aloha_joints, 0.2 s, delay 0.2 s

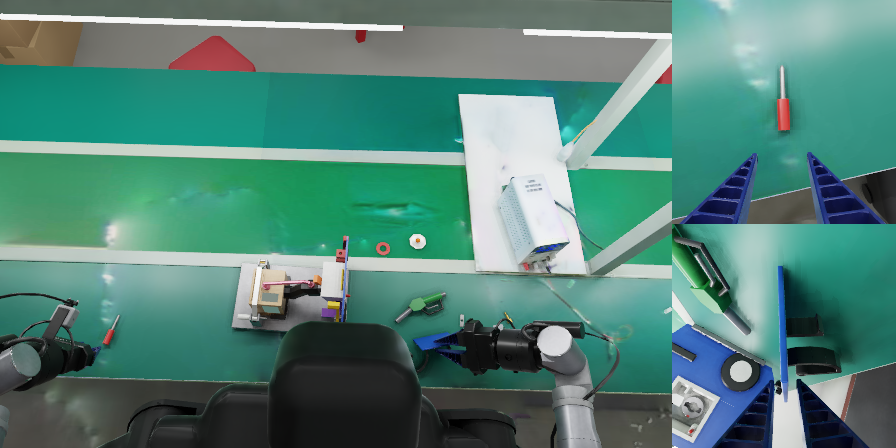R joints 8 -48 -5 -91 -100 77 -44, 237 -269 71, 19 70 -69, -87 -21 -45, 21. L joints 36 69 19 -90 94 47 131, 212 565 78, 39 -9 -92, -21 -98 0, 44. Camera 30 -11 1227, 41 0 -91, 3 -100 1
[0.631, 1.196, 0.324, -1.564, 1.642, 0.828, 2.295, 0.42, 0.142, -0.835, -0.087, -1.583, -1.751, 1.346, -0.765, 0.20]

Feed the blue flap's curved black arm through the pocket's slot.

[0.631, 1.196, 0.324, -1.564, 1.642, 0.828, 2.295, 0.43, 0.134, -0.828, -0.077, -1.578, -1.741, 1.339, -0.764, 0.00]
